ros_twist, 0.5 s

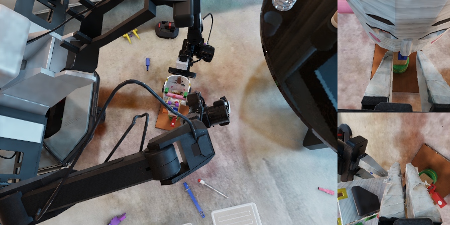R 406 12 201, 18 66 -73, 22 -75 -62, 4. L 332 79 154, -23 -90 -37, -97 24 1, 31. Camera 298 -308 987, 0 33 -94, 100 0 0

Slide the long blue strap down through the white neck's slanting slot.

right_twist: {linear: {x: 0.001, y: -0.010, z: 0.009}, angular: {x: 0.00, y: 0.00, z: 0.02}}
right_gripper: {position: 0.003}
left_twist: {linear: {x: 0.004, y: 0.017, z: 0.006}, angular: {x: 0.01, y: 0.00, z: 0.00}}
left_gripper: {position: 0.029}
